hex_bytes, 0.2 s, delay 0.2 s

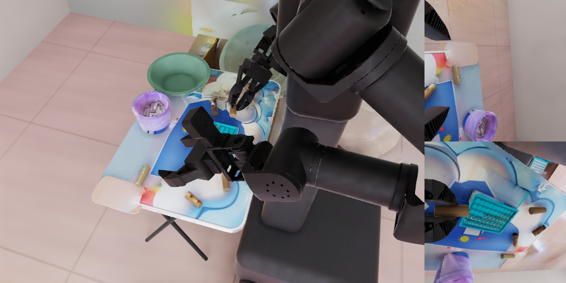R 73 827 797, -50 72 -48, -81 -58 -2, 18. L -101 711 510, -74 55 39, 46 -1 89, 94. Camera 892, 0 79 62, 100 0 0

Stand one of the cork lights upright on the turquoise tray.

80D8B68517C47A7453FFF800800800800800800000
